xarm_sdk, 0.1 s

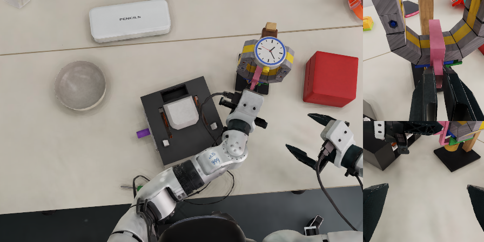R 239 -258 112, 63 63 -45, 70 -71 -1, 82. L 355 -170 96, 85 -44 -29, -47 -88 -2, 8. Camera 93 22 938, 24 -3 -97, -12 -99 0
right.set_servo_cartesian([239.3, -258.3, 111.6, -178.6, -63.0, 43.3])
right.set_gripper_position(849)
left.set_servo_cartesian([355.0, -170.3, 96.1, -176.5, -73.2, -31.1])
left.set_gripper_position(81)

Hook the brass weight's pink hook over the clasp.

right.set_servo_cartesian([239.3, -258.3, 111.6, -178.7, -63.1, 43.4])
right.set_gripper_position(850)
left.set_servo_cartesian([355.6, -172.7, 87.7, -175.5, -73.1, -32.3])
left.set_gripper_position(0)
